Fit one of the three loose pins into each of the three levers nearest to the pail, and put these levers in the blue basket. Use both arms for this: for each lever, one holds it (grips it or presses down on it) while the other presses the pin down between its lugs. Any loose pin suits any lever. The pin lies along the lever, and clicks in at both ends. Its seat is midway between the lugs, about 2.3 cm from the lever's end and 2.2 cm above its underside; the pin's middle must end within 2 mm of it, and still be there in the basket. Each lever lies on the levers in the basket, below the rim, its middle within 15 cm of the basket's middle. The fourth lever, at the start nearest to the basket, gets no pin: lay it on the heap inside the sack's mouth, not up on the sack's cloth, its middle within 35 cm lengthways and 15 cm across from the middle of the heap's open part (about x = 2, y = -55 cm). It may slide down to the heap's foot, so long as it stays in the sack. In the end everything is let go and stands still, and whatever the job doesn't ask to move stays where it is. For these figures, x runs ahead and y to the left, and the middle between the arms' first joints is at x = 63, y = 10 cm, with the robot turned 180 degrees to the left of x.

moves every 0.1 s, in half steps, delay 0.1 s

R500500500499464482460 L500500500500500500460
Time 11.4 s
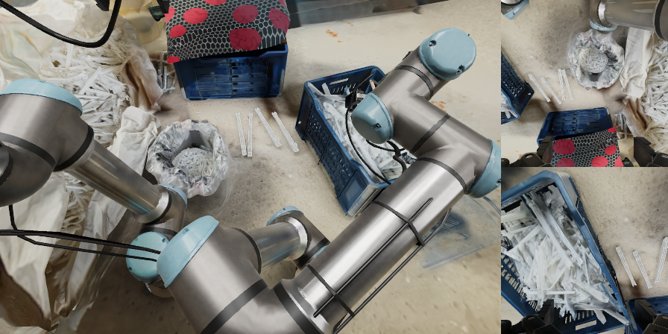C559 R578638379504589546400499509088 L458561360503588547400500506087

R500500500498430464460 L500500500500500500460
R500500500496396446460 L500500500500500500460
R500500500495374436490
R500500500494364430460 L500500500500500500460
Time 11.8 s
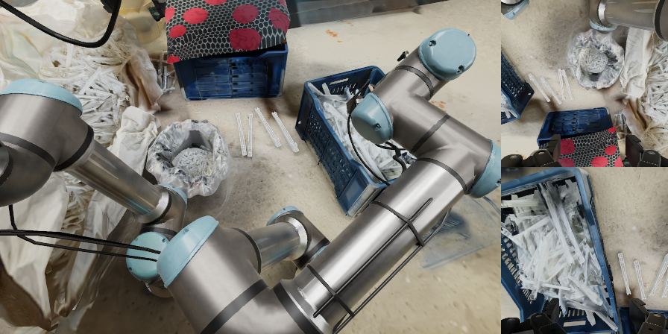C559 R578638379504589546402511486072 L458561360503588547400500506065

R500500500493358426466 L500500500500500500460
R500500500495356426480 L500500500500500500467
R500500500494354424482 L500500500500500500467
R500500500496388442488 L500500500500500500479
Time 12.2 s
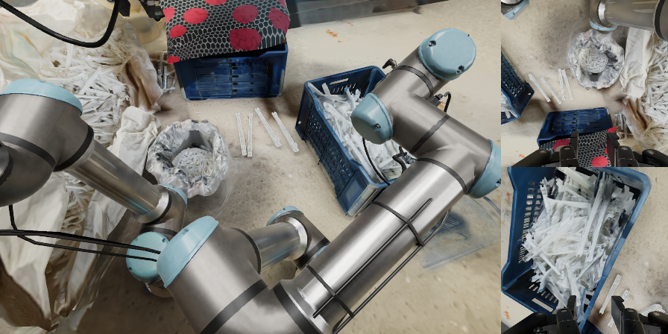C559 R578638378504589546440539430034 L458561360503588547400500506020

R500502500497424462500 L500500500500500500494
R500502500498456478500
R500502500498478490500
R500502500499490496500
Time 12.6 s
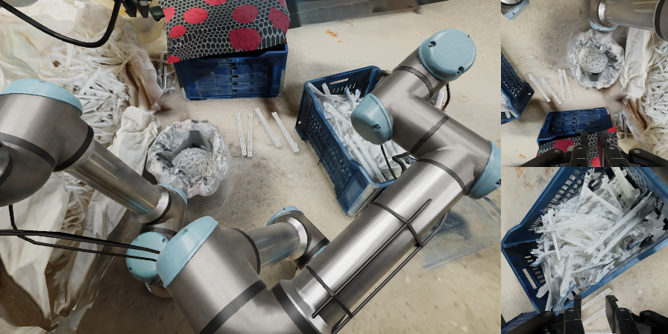C559 R578638379504589546470545416030 L458561360503588547400500506014

hold
hold
hold
hold
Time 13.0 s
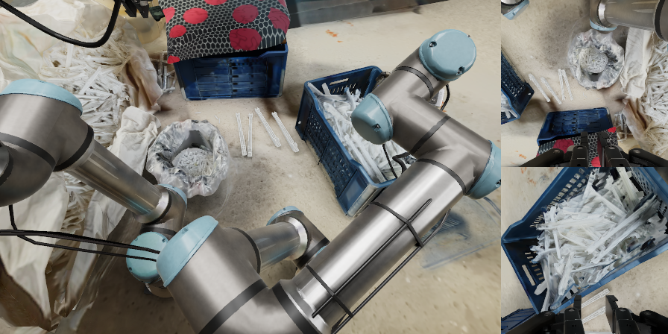C559 R578638379503589546474545415030 L458561360503588547400500506014

hold
R501500504500498500500
R499502518497488496500
R497508541493474493500
R490514571488454488500
R480524605483434485500
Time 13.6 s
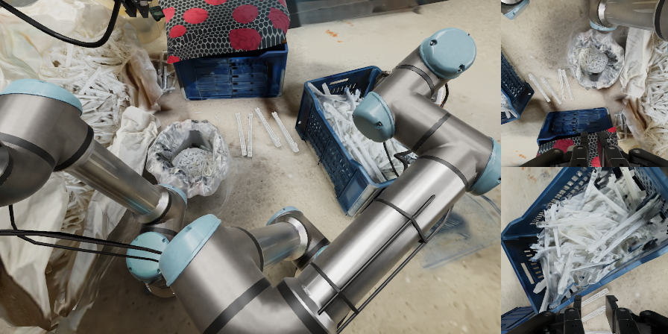C559 R578639381502589545477544413030 L458561360503588547400500506014

R466542638480414481500
R443564671478398478500
R412590699475382474500
R377618719475372472500
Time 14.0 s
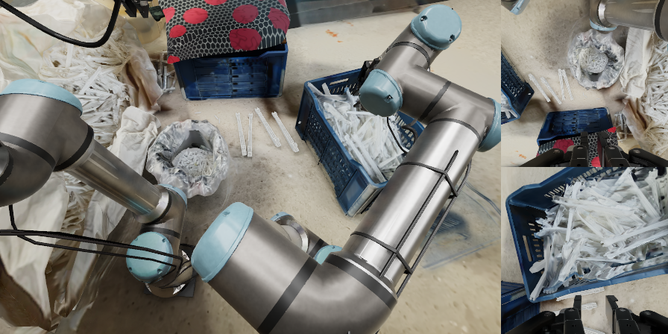C559 R575644395495593537510537408030 L458561360503588547400500506014

R391600674482398477500
R359624680482392477500
R323650678481386475500
R350624641486410480500
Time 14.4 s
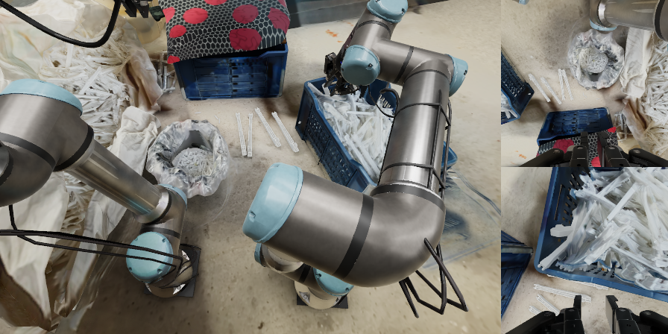C559 R562657419490597524555525420030 L458561360503588547400500506014

R312652641486400478500
R355616599489426486500
R319644601489414482500
R285672595487406482500
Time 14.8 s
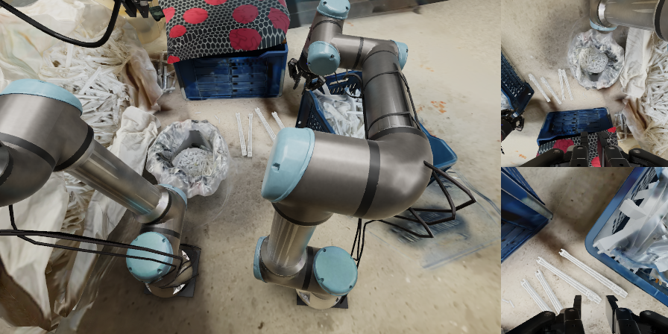C559 R542674435490599514583516446030 L458561360503588547400500506014

R320642573489422484500
R296662563489416484500
R291668546489418484500
R335632532492436487500
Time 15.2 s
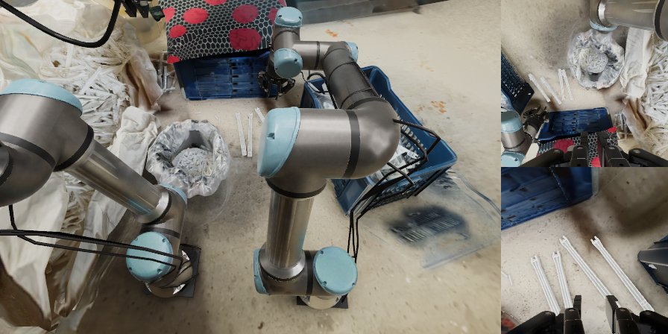C559 R519692445494600506597507477030 L458561360503588547400500506014

R335632519494438487500
R353618510494446489500
R381596505497456492500
R415568503497468494500
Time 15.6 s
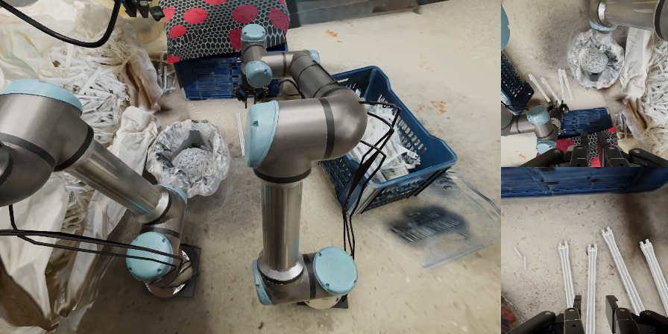C559 R497711448499600501600501506030 L458561360503588547400500506014

R447540501499480496500
R472520501500488498500
R484508501
R492502501
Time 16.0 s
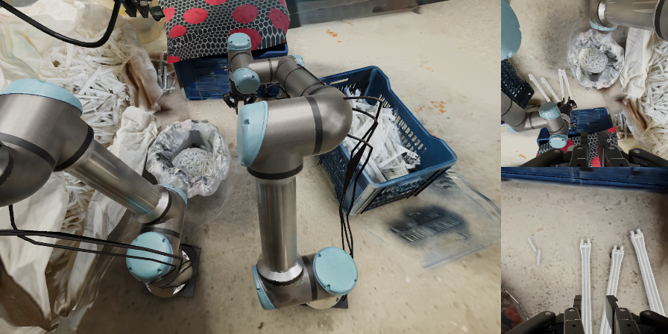C559 R492715448500600500599500514030 L458561360503588547400500506014

R494500503
R496498503
hold
hold
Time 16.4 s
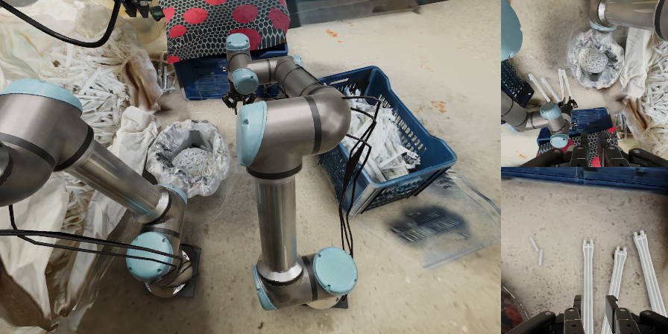C559 R491716448500600500599500515030 L458561360503588547400500506014

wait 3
R495532529
R483598584
R475632610
R478620595
R484588568
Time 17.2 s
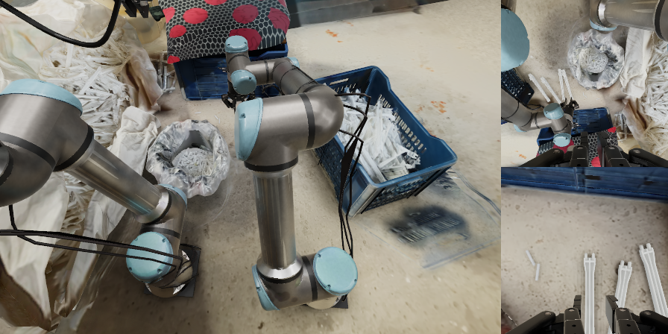C559 R489724456500600500599500515030 L458561360503588547400500506014

R490552536
R495526517
R497514509
R498506502
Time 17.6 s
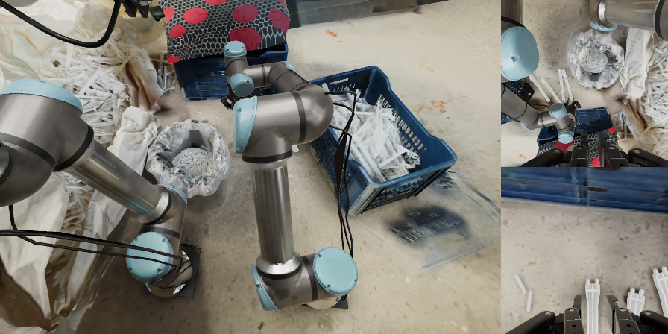C559 R488732462500600500599500515030 L458561360503588547400500506014

hold
hold
hold
hold
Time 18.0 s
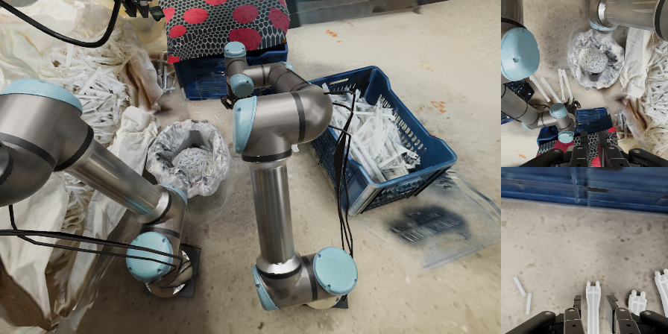C559 R487733462500600500599500515030 L458561360503588547400500506014

R500500500
R500502500
R500504500
R500506500
R500508500
R500510498
R502512498
R502512498
R500512498
R500512498
